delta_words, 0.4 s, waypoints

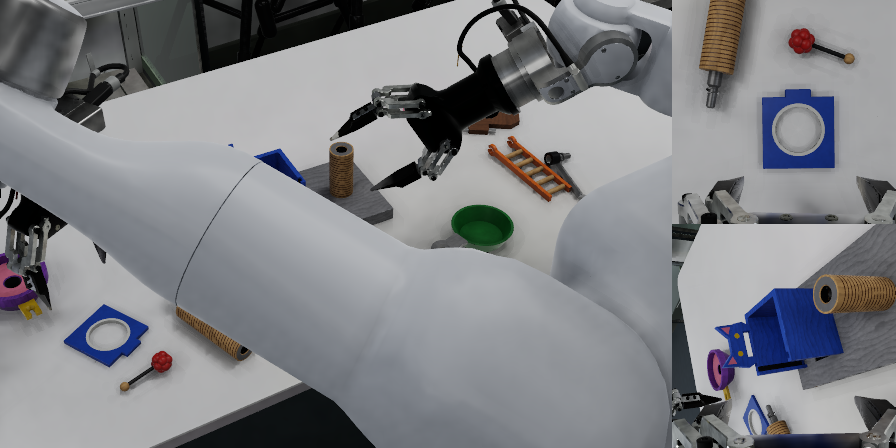R 23 685 882, -84 53 -7, 53 85 5, 88. L -278 736 744, 7 100 -5, -53 0 -85, 81. Camera 807, 0 66 75, 100 0 0

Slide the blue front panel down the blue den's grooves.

R right 0 tipaway 0 L right 3 down 59 near 3 ccw 1 open 1
